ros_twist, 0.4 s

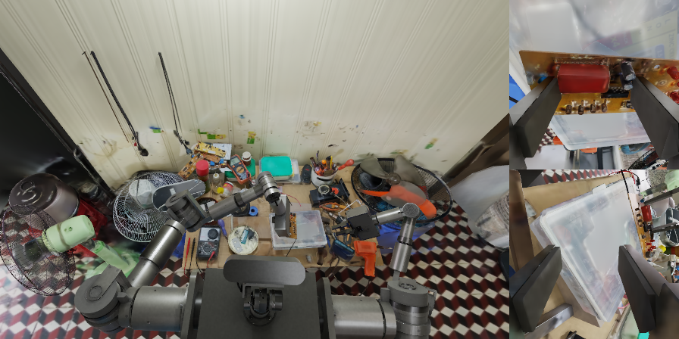R 366 -343 203, -9 81 -58, 34 58 74, 34. L 384 -134 185, 1 -31 -95, 100 -5 2, 44. Camera -84 26 1330, 55 0 -83, 4 -100 3

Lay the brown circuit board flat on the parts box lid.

right_twist: {linear: {x: 0.000, y: 0.000, z: 0.000}, angular: {x: 0.00, y: 0.00, z: 0.00}}
right_gripper: {position: 0.035}
left_twist: {linear: {x: 0.001, y: -0.002, z: -0.042}, angular: {x: 0.00, y: 0.00, z: 0.00}}
left_gripper: {position: 0.038}
